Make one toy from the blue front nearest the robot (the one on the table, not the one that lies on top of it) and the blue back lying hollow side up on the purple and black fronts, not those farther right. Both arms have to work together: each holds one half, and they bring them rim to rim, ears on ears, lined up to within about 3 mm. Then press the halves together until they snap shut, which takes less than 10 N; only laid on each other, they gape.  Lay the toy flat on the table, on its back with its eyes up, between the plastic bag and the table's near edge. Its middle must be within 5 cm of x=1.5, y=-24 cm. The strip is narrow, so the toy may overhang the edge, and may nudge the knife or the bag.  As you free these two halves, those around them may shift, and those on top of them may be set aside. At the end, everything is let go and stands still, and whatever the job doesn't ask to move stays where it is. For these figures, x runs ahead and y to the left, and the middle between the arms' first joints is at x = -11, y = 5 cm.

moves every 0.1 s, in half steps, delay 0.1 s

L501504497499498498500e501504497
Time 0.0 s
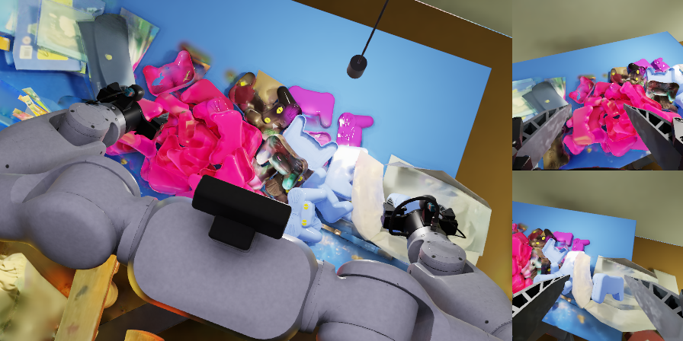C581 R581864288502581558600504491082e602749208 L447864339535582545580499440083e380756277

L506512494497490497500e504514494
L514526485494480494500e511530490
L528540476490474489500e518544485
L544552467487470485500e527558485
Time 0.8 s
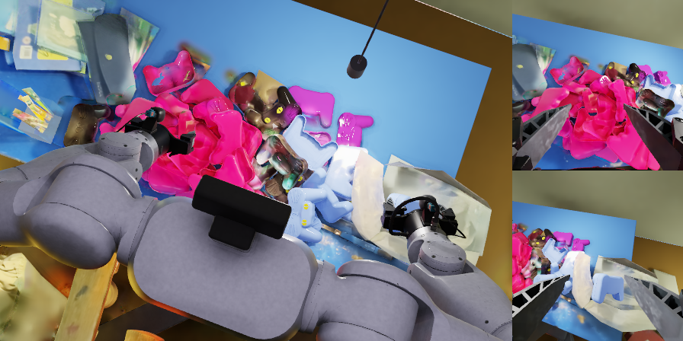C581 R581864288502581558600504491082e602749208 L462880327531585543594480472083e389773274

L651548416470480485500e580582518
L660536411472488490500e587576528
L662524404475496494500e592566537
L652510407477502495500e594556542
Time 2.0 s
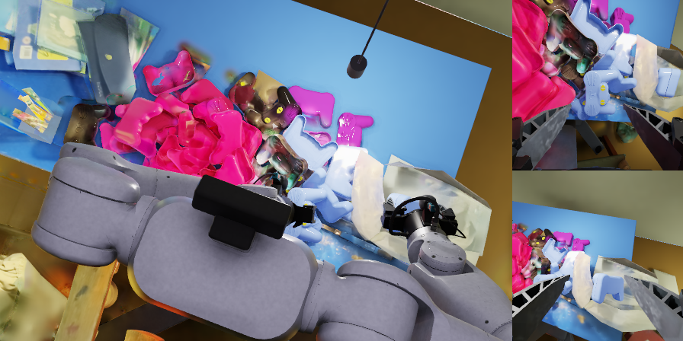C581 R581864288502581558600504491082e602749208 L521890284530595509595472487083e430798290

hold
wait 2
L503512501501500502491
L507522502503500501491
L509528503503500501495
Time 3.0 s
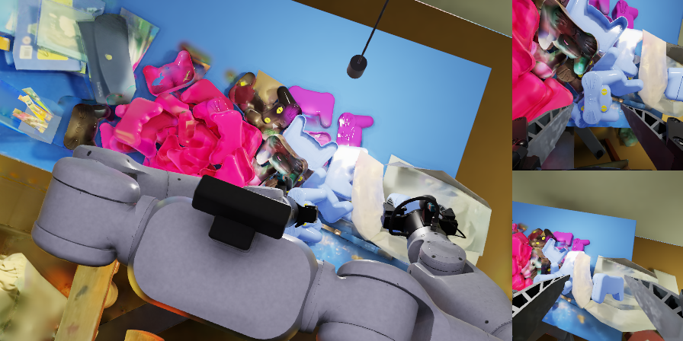C581 R581864288502581558600504491082e602749208 L523897284528595510595473486075e435799289

L507518502
L505518503
L507524502
L508528504
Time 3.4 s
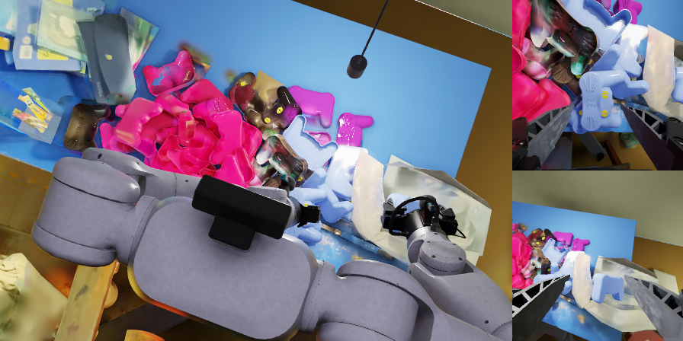C581 R581864288502581558600504491082e602749208 L525901285528595510595473486075e439800288

L508530504
L509528503
L505520503
L504514501
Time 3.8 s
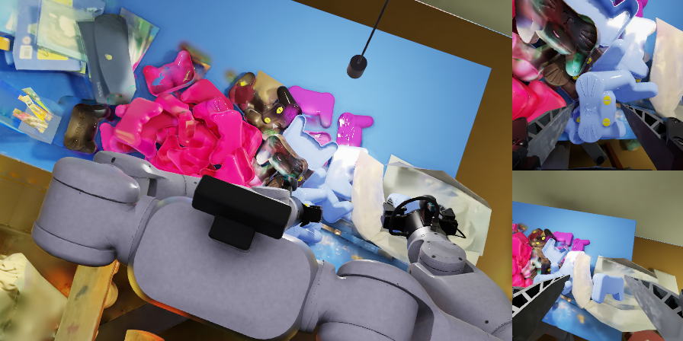C581 R581864288502581558600504491082e602749208 L526907286528595510595474486075e443801286

L504514501
L504510501
L501508502
L501504502501500502460
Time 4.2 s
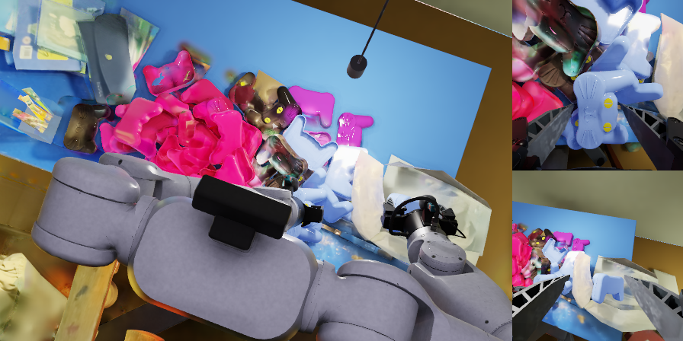C581 R581864288502581558600504491082e602749208 L527909286528596510595474486075e445801286

L500502500501500502460
L502498499500500500460
L500500500500500500460
L500500500500500500460
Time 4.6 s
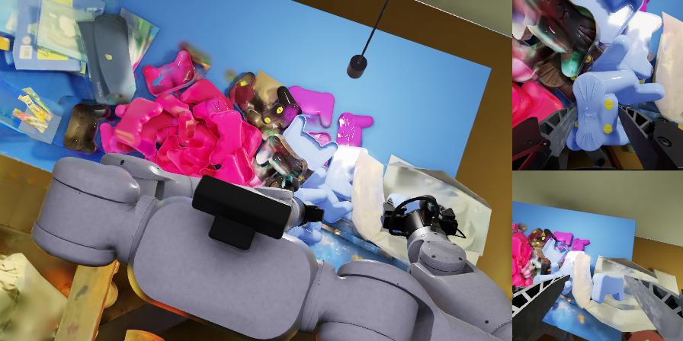C581 R581864288502581558600504491082e602749208 L527910286527596510596474486057e446801286

L500500500500500500460
L500488500
L500476500
L503468501
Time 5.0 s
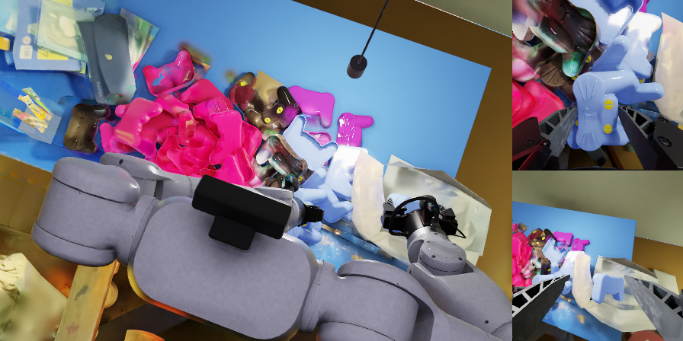C581 R581864288502581558600504491082e602749208 L527908286527596510596475486057e445801286

L501468504
L501468504
L501470504
L503468503
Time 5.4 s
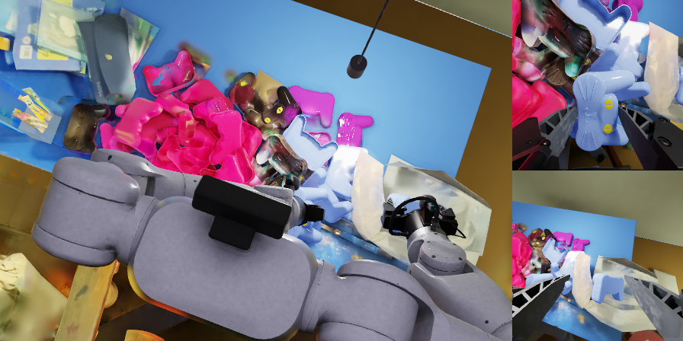C581 R581864288502581558600504491082e602749208 L527902285527596510596475486057e442801287

L503480503
L503480503
L499474503
L501468504
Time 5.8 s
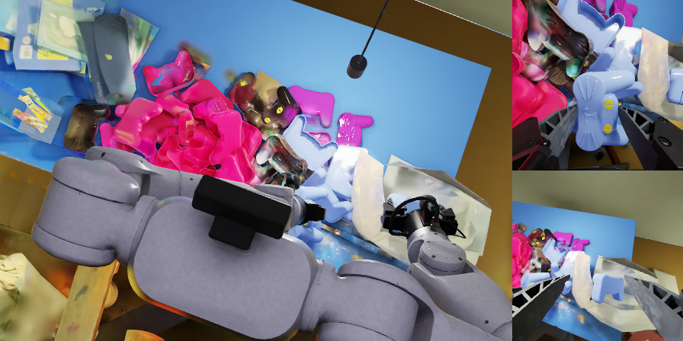C581 R581864288502581558600504491082e602749208 L527898285527596510596475486057e440800288

L503468503
L503468503
L503468503
L501468504
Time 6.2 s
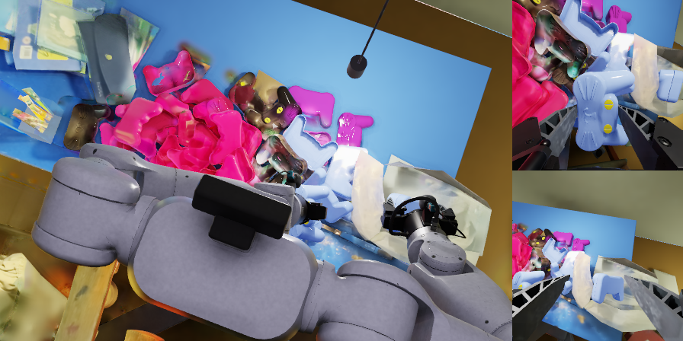C581 R581864288502581558600504491082e602749208 L527892285527596510596475486057e437799290

L501480504
L501480504
L499476503
L503468503
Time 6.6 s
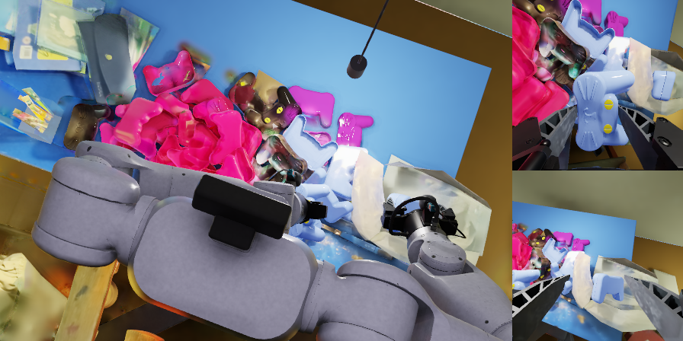C581 R581864288502581558600504491082e602749208 L527887285527596510596475486057e436799291

L503474503
L503486503
L501496504
hold
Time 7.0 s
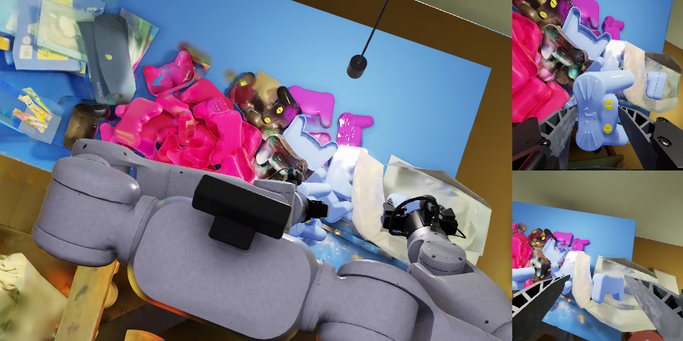C581 R581864288502581558600504491082e602749208 L527883285527596510596474486057e435799291

hold
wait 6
L497500505504504499490e496498506
L491502524509510497490e489492518
L482506546520522496490e480482536
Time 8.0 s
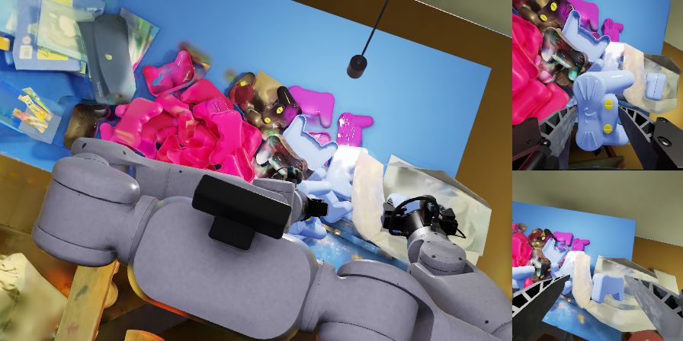C581 R581864288502581558600504491082e602749208 L527883287528595511595474484057e434798293

L468510570530532496490e473472553
L452512583535542499490e465460566
L434512594538550500490e458446575
L413510599537554504490e449432580
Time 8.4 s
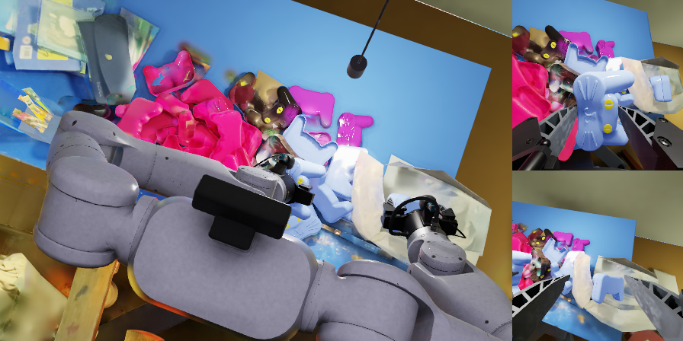C581 R581864288502581558600504491082e602749208 L521885301536590523587477456057e428791303

L385510599535558511490e443418576
L359508595529558518490e436406568
L330508586523556524490e432398554
L307502573516552528490e429392539
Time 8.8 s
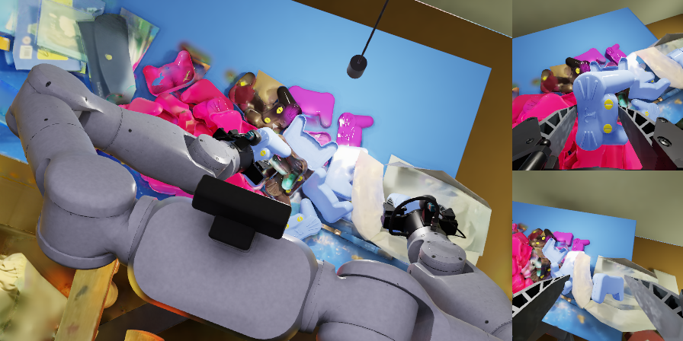C581 R581864288502581558600504491082e602749208 L498886319541587527561495421057e417775317

L288496554506544532490e427392522
L281488533498534532490e427396503
L284480511492526532490e430404485
L297476485487520532490e434416473
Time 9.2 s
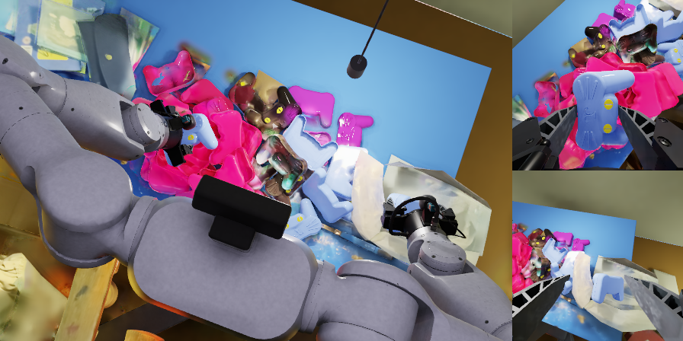C581 R581864288502581558600504491082e602749208 L457885327529594517534507406057e403755320

L320474465485512526490e441430463
L348474447482506521490e448444458
L377478440483504518490e456458458
L410482446485502513490e466470461
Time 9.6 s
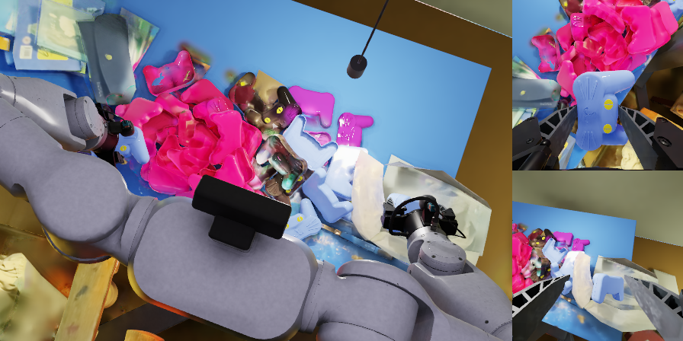C581 R581864288502581558600504491082e602749208 L424880319514599504524500403057e391742314

L440486453488500508490e475480470
L465492472493498504490e485490482
L485498486e495496491
L494500496
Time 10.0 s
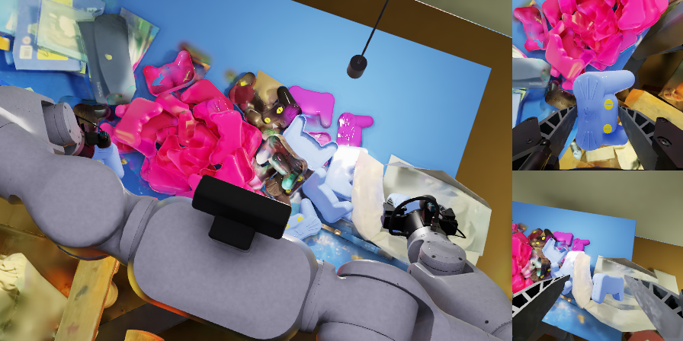C581 R581864288502581558600504491082e602749208 L413878311509600497524495403057e387738309

L497500497
L497500497
L497500497
hold
R498506501500502500500e498508501
R494522506500510500500e492530501
R480544515499518503500e480560504
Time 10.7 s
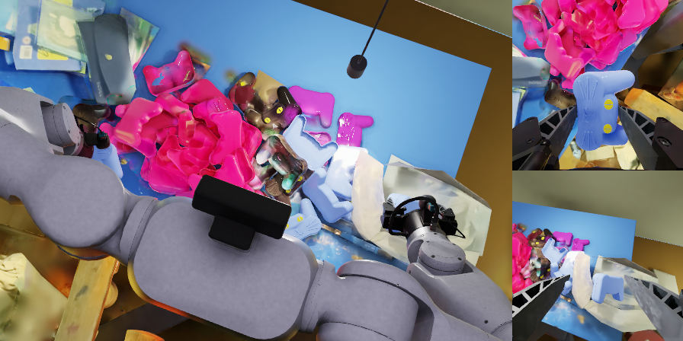C581 R581865288503581558599503490082e601751208 L413878311509600497524495403057e387738308

R454560528497522505500e471586514
R428570545497520505500e461604530
R401570564498516507500e452612552
R379560580499510504500e446610573
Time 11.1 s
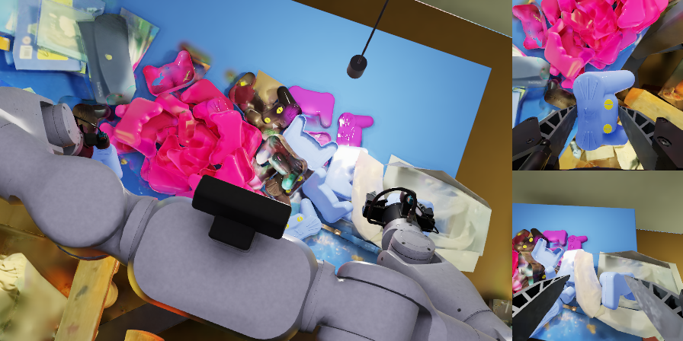C581 R572877293511583554597504476082e595767213 L413878311509600497524495403057e387738308

R366544593e445598588
R365526595501496502500e445580594
R382510590501492497500e450560590
R407498575503490497500e460540576
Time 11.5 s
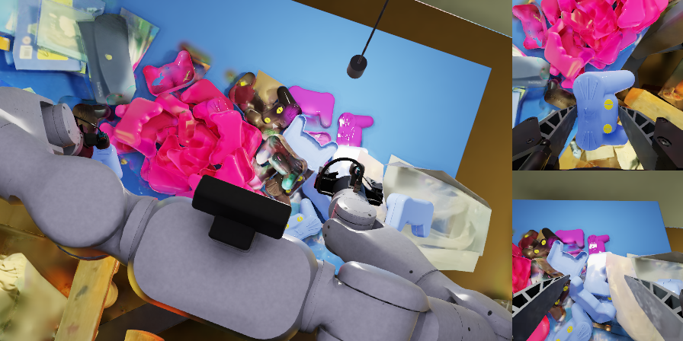C581 R549886308512584553596503473082e586784227 L413878311509600497524495403057e387738308

R441496549503492497500e475522551
R476496523e489508523
R494500506
hold
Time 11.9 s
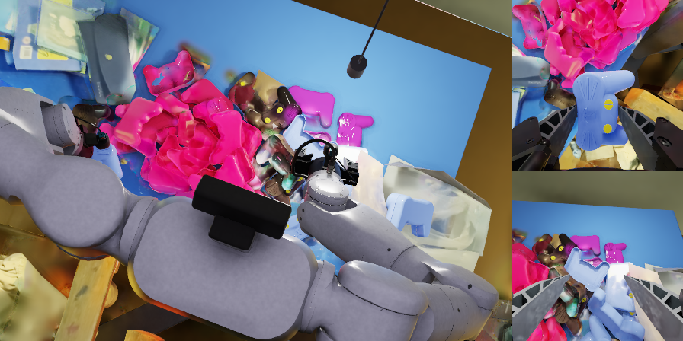C581 R539885316511583555597502477082e581789236 L413878311509600497524495403057e387738308

hold
hold
R500506500497508499460 L496510501501516502490
R502512499496516499460 L492522503502530506490
R499512503496518499460 L490528501503536508490
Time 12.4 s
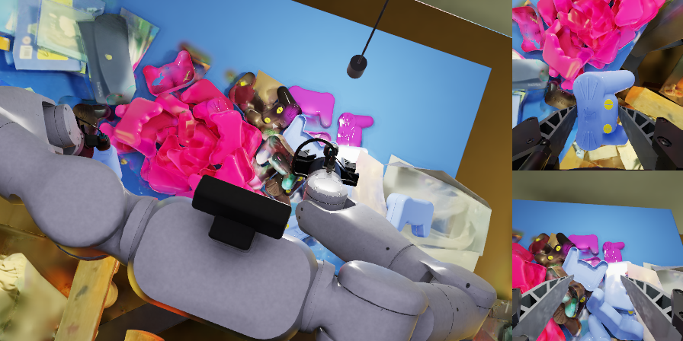C581 R540886316514584553597500474060e580789237 L412879311508600497517495402057e388739310

R501512502494518500472 L491528499503536508490
R499512504494520500484 L489526499503536508490
R501512504496520499494 L489526499503536508490
R499514503496520499500 L491530499502524506490
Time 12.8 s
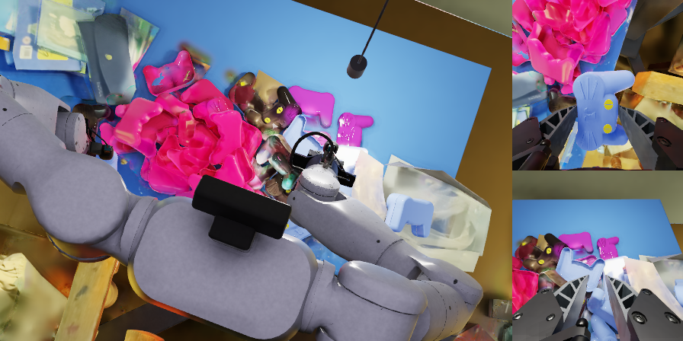C581 R541889316521586547592498461023e575792239 L411884312502600498492498400057e394743317

R501516502495520497500 L495532497499512503490
R499514504495522497500 L500532500500506500490
R499512503496518499500 L501526502501504502490
R499512503496518499500 L500526500
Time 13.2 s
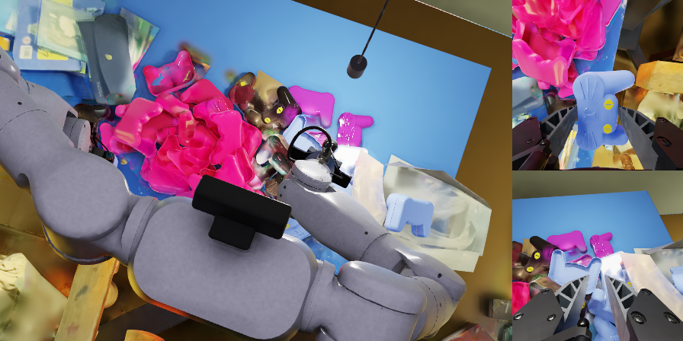C581 R541891316529587540586495449023e569795241 L410890311500600498483498401057e400748321

R503514501494520500500 L501530502
R499514503494520500500 L501532502
R501512502496518499500 L500528500
R499512504497512499500 L503526501
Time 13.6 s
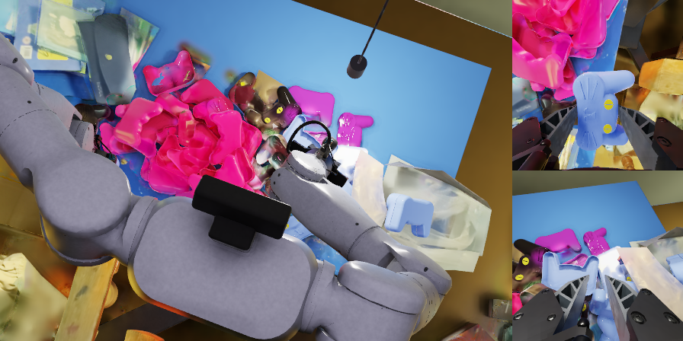C581 R542894316535588532579492439023e564797244 L410895311499600498483498402057e403753322

R501512504 L503530501
R503514503 L503532501
R505514503500504500500 L500532500
R505514503 L502532499
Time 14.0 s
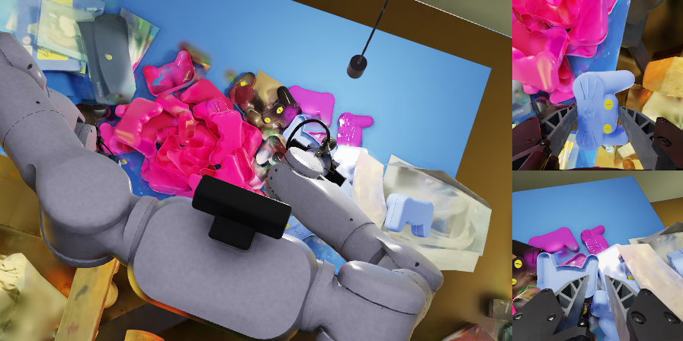C581 R542897316537588530576490436023e561798245 L410901311499600498483498402057e406758322

R502514506 L503532501
R504514505500504500500 L503532501
R501508504 L502522499
R501508504 L502522499
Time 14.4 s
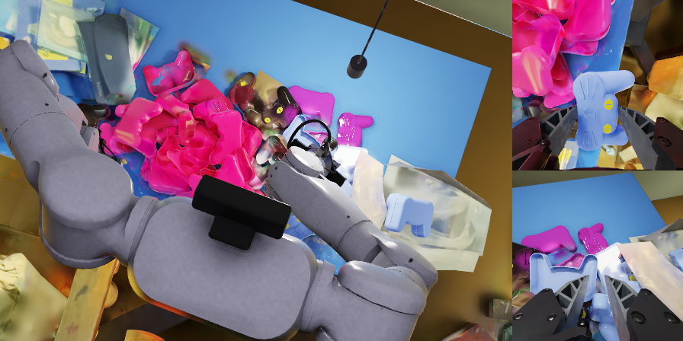C581 R543900316537588529575490435023e559799247 L410906311499600498483498402057e409764321

R501512504 L503528501
R505514503 L503532501
R503514503 L504532499
R504514505 L502532499
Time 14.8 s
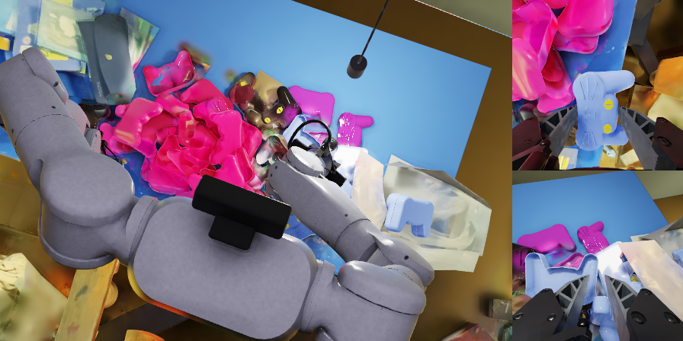C581 R544902317537588529575490435023e558799247 L410911312499600498483498402057e412768320

R503514503 L502532499
R503514503 L502532499
R503510503 L504522499
R501508504 L504516499
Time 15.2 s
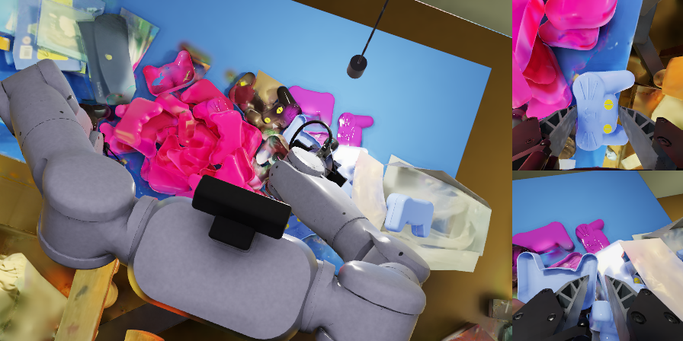C581 R544905317537588529575490435023e556799249 L409917312499600498482498402057e415774318

R501510504 L504514499
R501510504 L504512499
R503508501 L504510499
R501502502501502502477 L503506501499500498518
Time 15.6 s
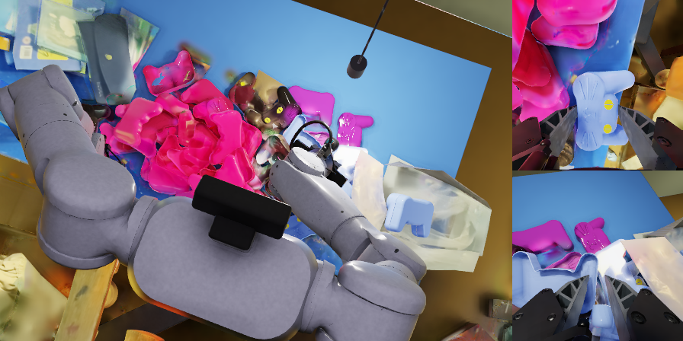C581 R545907317537588529575490435023e555799249 L409919311499600498482498402057e416776316

R501500502501502502477 L503504501499500498518
R501500502502500499489 L503502501502500499515
L504502501
L504502499
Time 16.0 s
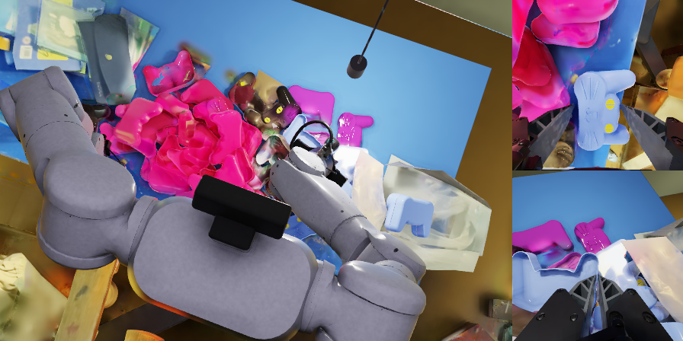C581 R545907318537588529575490434002e555799250 L409920312499600498482498402073e416777316

L504502499
hold
R504492505 L502490499
R510486511 L500478500
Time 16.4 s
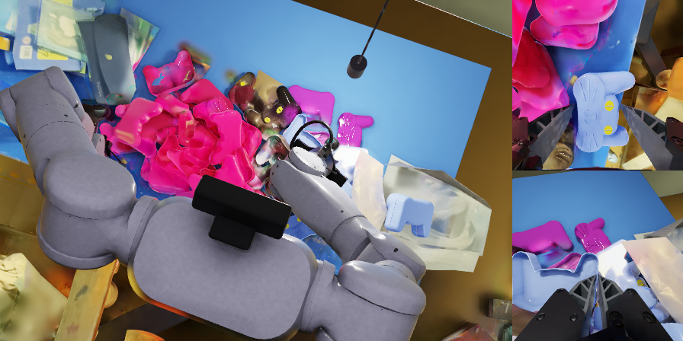C581 R545907318537588529575490434002e555799250 L410920311499600498482498402073e416776316

R513480515 L498472501
R516478516 L499472503
R510472511503500501499 L499470503
R506468506503498503499 L499468503
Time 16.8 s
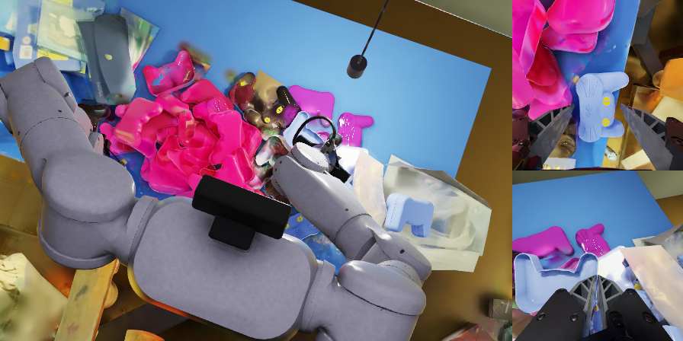C581 R546904320537588530575490434002e557799249 L410915311500600498482498402073e414772319

R505468503503496503499 L499468503
R506470498505494503499 L499470503
R504470501505494503499 L499470503
R506470498503496503499 L498468501
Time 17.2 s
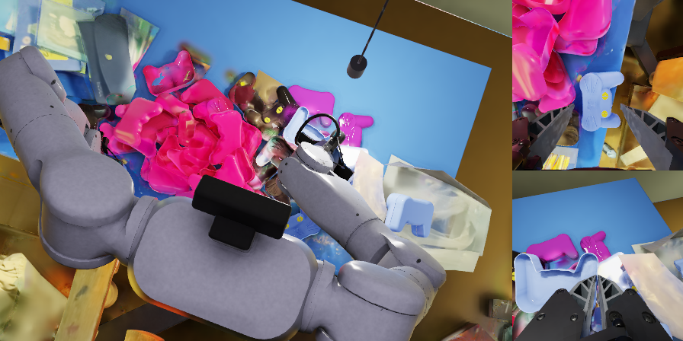C581 R546898321534588533577494437002e563797246 L410909311499600498482498402073e410766321

R504470499503496503499 L498468501
R504480499 L498478501
R504480501510488505499 L499480503
R503476501520478510499 L501476502
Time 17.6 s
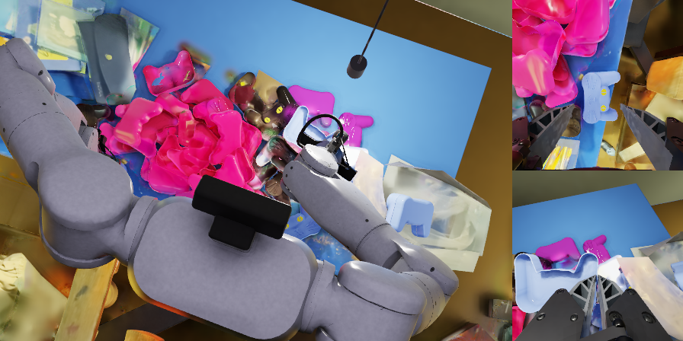C581 R546893321530588538580498439002e568796243 L410904311500600498482498402073e408761322

R509474495523474511499 L501472502501502496500
R510476492521474512499 L500472500503506489500
R509474495521476514499 L498472501506510479500
R509474495521476512499 L497472499510514472500
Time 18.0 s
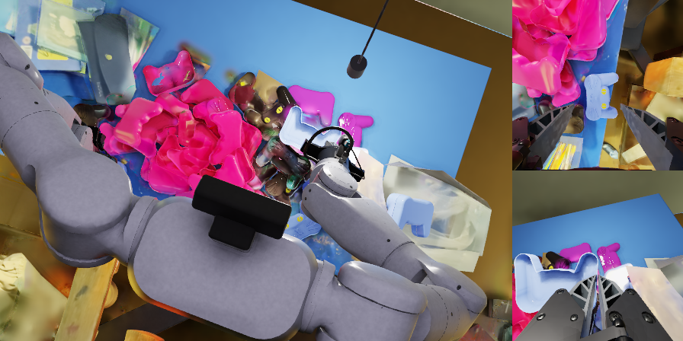C581 R545887322513582556588516456002e578791236 L411899312506600500478501402073e404756321

R508474493521474512499 L494472500509516470500
R509472495521474512499 L491472499510516472500
R511474494521476512499 L491472505511516471500
R509474495523476511499 L491472499510516472500
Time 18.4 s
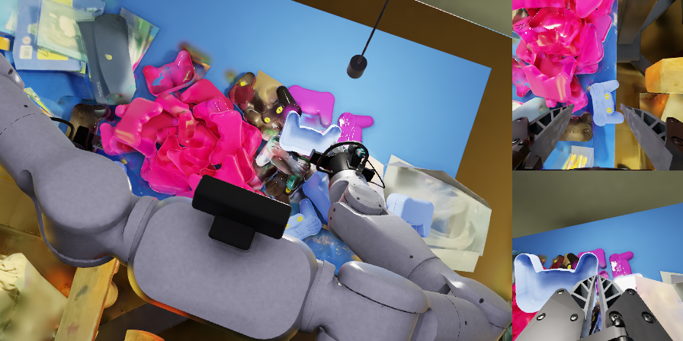C581 R544882322493572569592531477002e585785230 L412893312529596504468514406073e399753318

R511476494523476511499 L489474497508516472500
R511478494521476512499 L491474497509516470500
R511478496521476512499 L489476497510518472500
R510476499521476512499 L490476495510518472500
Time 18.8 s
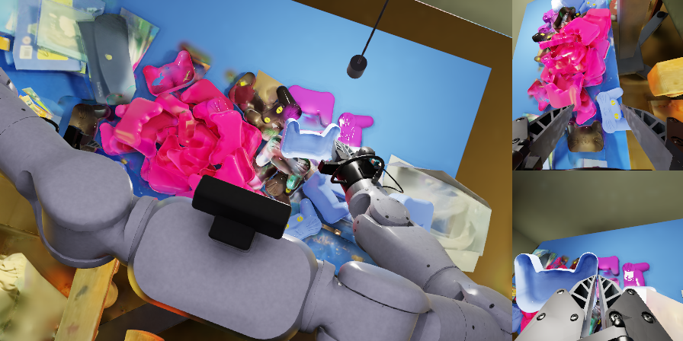C581 R544876322472558577590543500002e589781228 L412887312551586506462529412073e396755315

R510476499523476511499 L496476499509518470500
R511474501523476511499 L494478496508518472500
R509476503523476511499 L494478496510518472500
R507472508523476511499 L496478495509518470500
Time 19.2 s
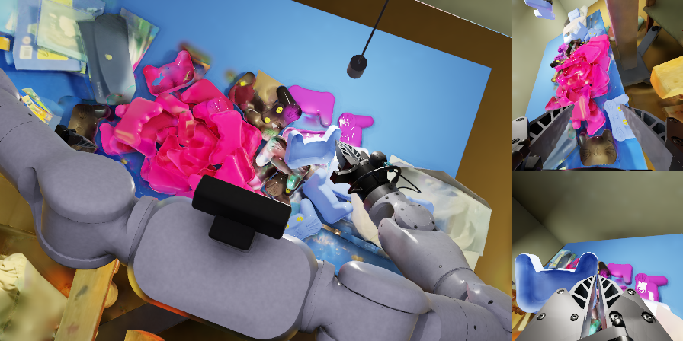C581 R544871320453542578583550524002e590780229 L412881312570572504459544420073e397761312

R505486509513486506499 L494492494503510484500
R507496508 L496504493
R500496506 L499500498
R501496504
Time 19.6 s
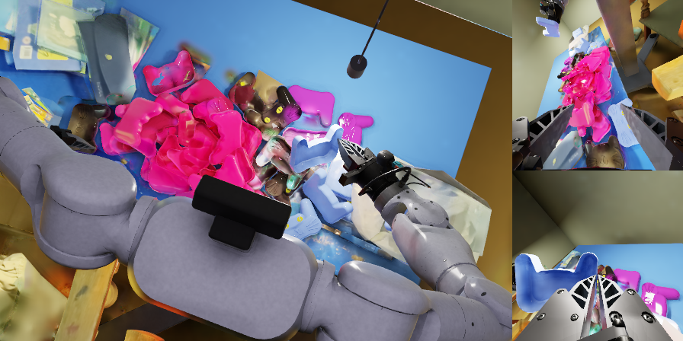C581 R545868321444534576579551535002e589782231 L412879311577564501459550424073e399767309

R501496504
R501496504
R501496504
hold
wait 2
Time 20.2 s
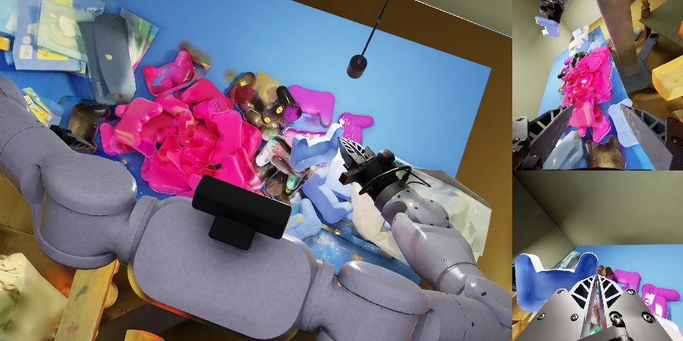C581 R545868321445533576579551535002e589782232 L412879311577564501459550424073e399767309

hold
R472476511508492506499e499500511
R403416530523472520499e502500537
R332350535540448533499e501498567
R307312516551434538499e501490586
R338326488544438532499e502484583
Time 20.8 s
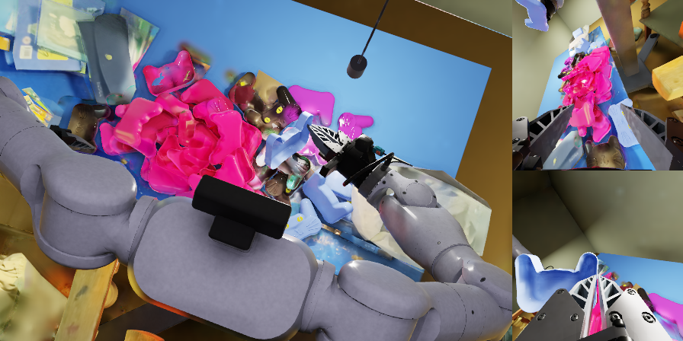C581 R523847325423509564558553562002e589781239 L412879311577564501459550424073e399767309

R398384477530456520499e502484558
R458450489513480508499e501492527
R489492497503494501499
R497502497
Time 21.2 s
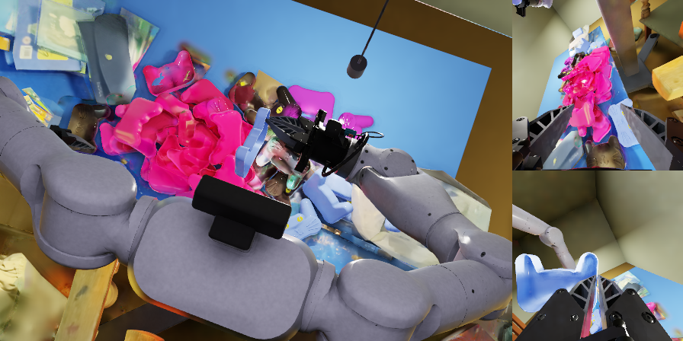C581 R506828323410489543534545583002e589779249 L412879311577564501459550424073e399767309

R497504497
R497504497
R497504497
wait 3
L515498501501502496500e501500502
L556490503502504487500e504498507
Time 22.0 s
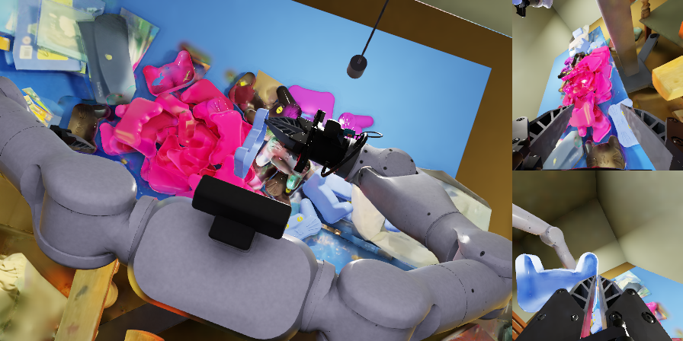C581 R505828322410489542533545583001e589779249 L412879311577564501459550424073e399767309

L611474505504508473500e509496514
L661452510505514458500e513494521
L698426519510518446500e516492524
L716398521516524440500e517490526
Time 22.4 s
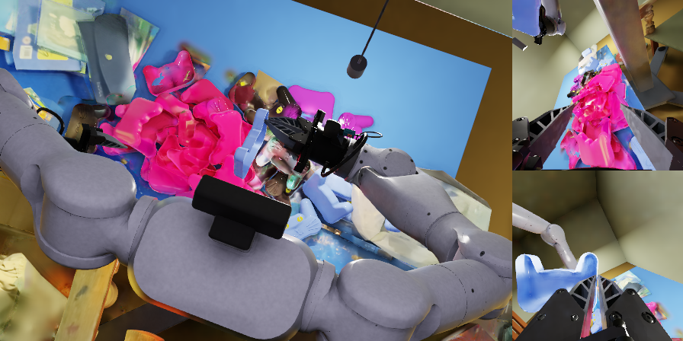C581 R505828322410489542533545583001e589779249 L436872311589546494465560428073e400766312

L714370517521528436500e518484528
L697352515525530437500e518484528
L668348505527532441500e517484526
L633360500525530449500e514484523
